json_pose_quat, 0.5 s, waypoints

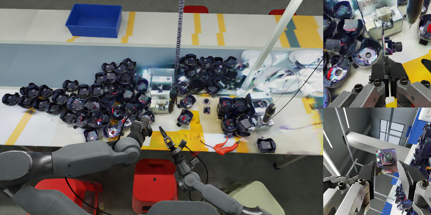R 489 58 178, 79 55 26, 34 -5 -94, 32. L 509 122 198, 69 -16 -71, -28 -96 -5, 2. Camera 64 43 1148, 49 1 -87, 3 -100 0
{"right": {"position": [0.489, 0.058, 0.178], "rotation": [0.656, -0.568, 0.217, -0.448], "gripper": 0.032}, "left": {"position": [0.509, 0.122, 0.198], "rotation": [0.031, 0.912, -0.143, 0.382], "gripper": 0.002}}

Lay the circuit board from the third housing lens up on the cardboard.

{"right": {"position": [0.492, 0.061, 0.178], "rotation": [0.656, -0.568, 0.219, -0.446]}, "left": {"position": [0.508, 0.118, 0.198], "rotation": [0.030, 0.912, -0.143, 0.382], "gripper": 0.000}}
